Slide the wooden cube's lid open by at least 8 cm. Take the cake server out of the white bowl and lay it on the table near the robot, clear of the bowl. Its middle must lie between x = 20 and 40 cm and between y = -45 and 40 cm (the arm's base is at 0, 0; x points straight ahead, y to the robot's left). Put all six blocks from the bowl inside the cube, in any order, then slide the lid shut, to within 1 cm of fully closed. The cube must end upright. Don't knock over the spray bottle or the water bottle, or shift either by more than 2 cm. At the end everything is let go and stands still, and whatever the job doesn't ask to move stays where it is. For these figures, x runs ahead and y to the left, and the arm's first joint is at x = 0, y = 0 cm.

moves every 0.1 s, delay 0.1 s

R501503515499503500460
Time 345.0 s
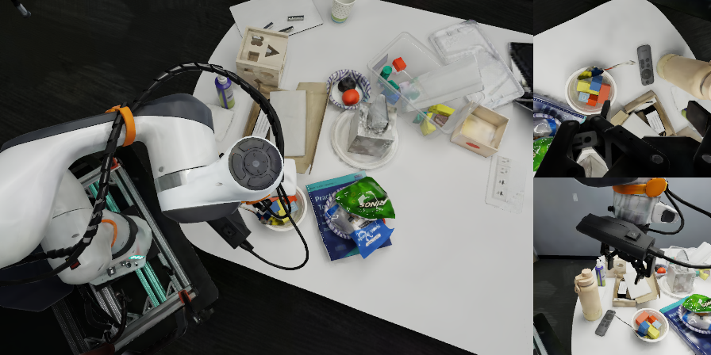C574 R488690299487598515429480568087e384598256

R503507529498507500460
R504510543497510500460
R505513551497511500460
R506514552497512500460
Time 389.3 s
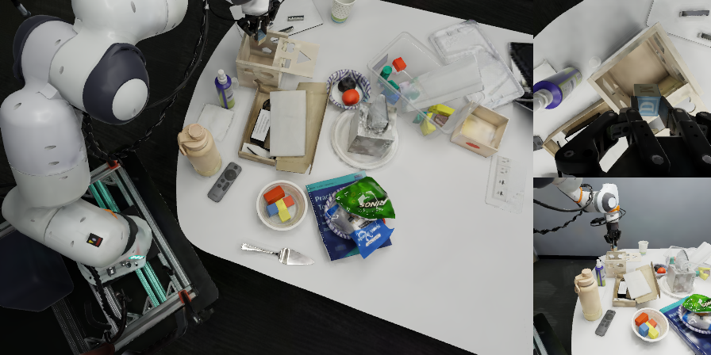C574 R498719424499600502578499562029e432620329

R504514507498503499490
R504511505
R503506502
R503501500
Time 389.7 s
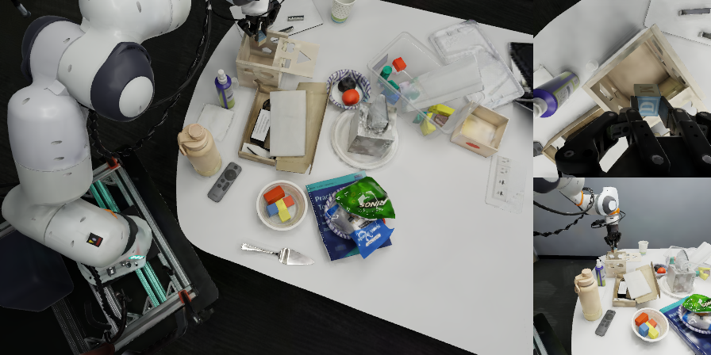C574 R499723426499600500580500560029e432622331

R502497498
R501496497
R501497496
R500498496
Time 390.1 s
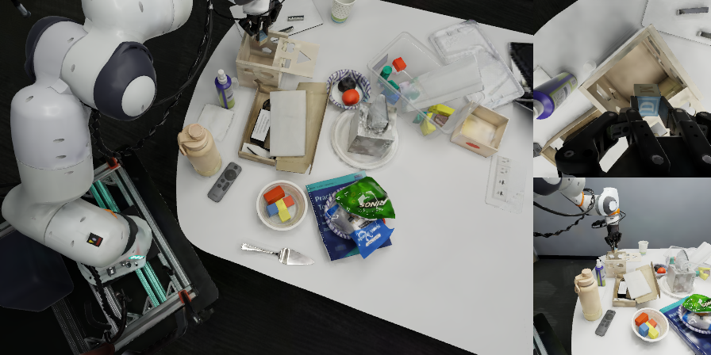C574 R499723426500600500580500560029e433623331

R499498496
R498499497
R498499497
R498499497
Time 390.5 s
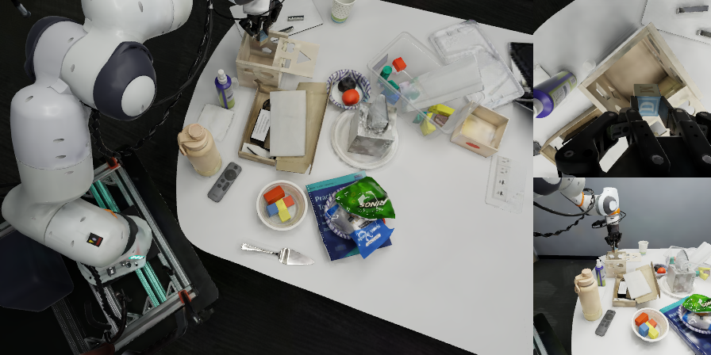C574 R500723426500600500580500560029e433623331

R498499497
R498499497
R498499497
R498500497
R499500498
hold
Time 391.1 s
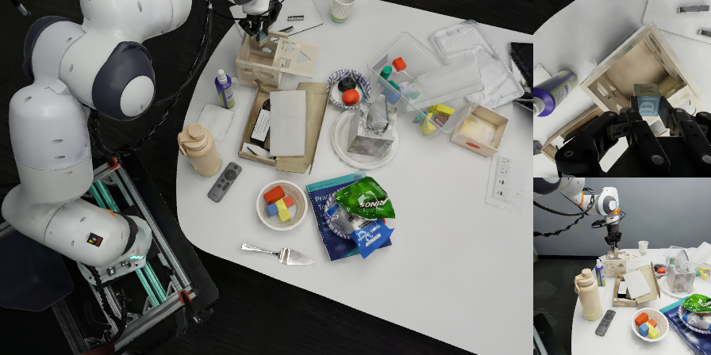C574 R499722425500600500580500560029e432623331

hold
hold
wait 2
R501506500508500502490
R501511499514500504490
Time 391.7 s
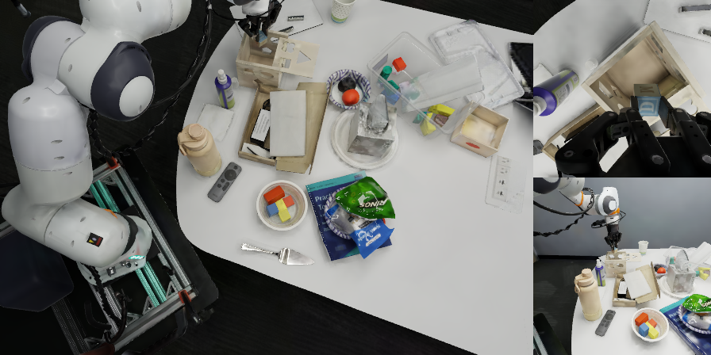C574 R499722425500600500580500560029e433622330

R500517498521500506490
R499519496524499508490
R498525497523499508490
R497529500521500507490
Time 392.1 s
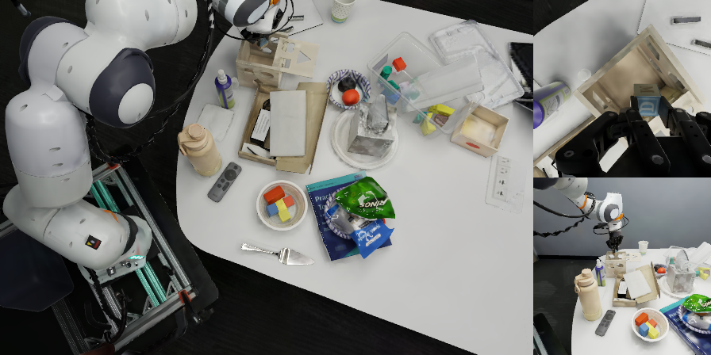C574 R500729425495598519580493559029e435619327

R495535507515500504490
R495540513510500502490
R496542519506500501490
R499541522505501501490
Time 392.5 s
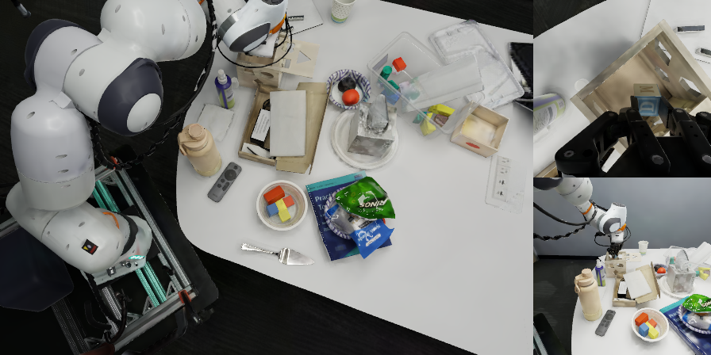C574 R497739425491595528580490559029e437620325

R503538521504501501490
R506532520504501500490
R509526520504501500490
R509522519504501501490
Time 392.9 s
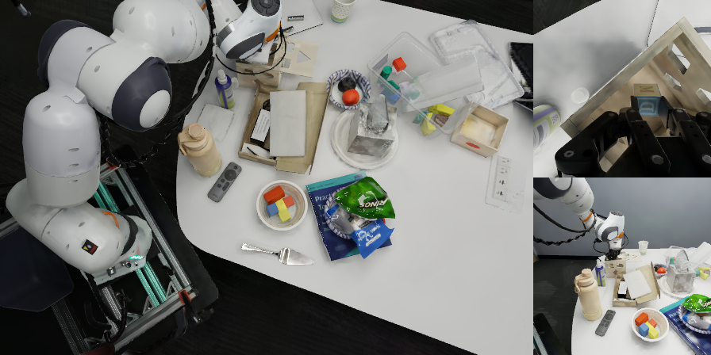C574 R495748427491595529580489559029e439624329

R509521517503501501490
R509518515503501501490
R509517514503501501490
R508518514503501500490
